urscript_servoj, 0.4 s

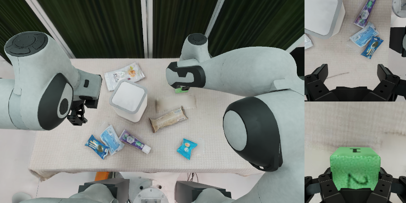R joints 7 28 5 -119 -4 146 50, 574 -130 52, -1 0 -100, -99 -17 1, 64. L joints 1 -41 -1 -154 0 113 46, 326 250 303, -1 2 -100, -100 2 1, 85. Camera 129 21 876, 37 1 -93, 4 -100 1
servoj([0.1208, 0.4890, 0.0883, -2.0750, -0.0744, 2.5537, 0.8748]) # right
rq_move(64) # right
servoj([0.0123, -0.7143, -0.0165, -2.6940, 0.0067, 1.9672, 0.7995]) # left
rq_move(0) # left

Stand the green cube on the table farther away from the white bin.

servoj([0.0999, 0.3874, 0.0887, -2.1158, -0.0571, 2.4949, 0.8490]) # right
rq_move(184) # right
